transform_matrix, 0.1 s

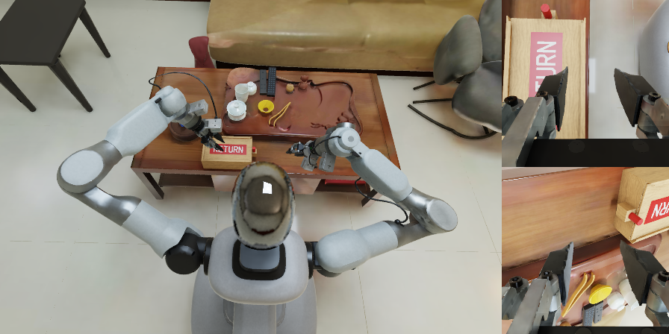R 437 -130 182, 33 45 -83, -2 89 46, 40. L 446 158 210, 0 -49 -87, -100 -1 1, 39. Camera -157 22 1176, 47 1 -88, 4 -100 1
right matrix: -0.943 -0.024 0.331 0.437 0.133 0.885 0.446 -0.130 -0.304 0.465 -0.832 0.182; gripper: 0.040
left matrix: 0.014 -1.000 -0.004 0.446 -0.869 -0.010 -0.494 0.158 0.494 0.010 -0.869 0.210; gripper: 0.039

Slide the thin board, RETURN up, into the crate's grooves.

done
